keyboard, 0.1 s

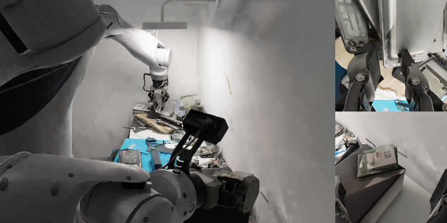R 111 290 457, 65 25 72, 74 1 -68, 121. L -41 419 1254, -3 99 14, 97 6 -22, 24. Camera 483, 0 33 94, 100 0 0

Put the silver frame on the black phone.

L> a1 r3 l1 x14
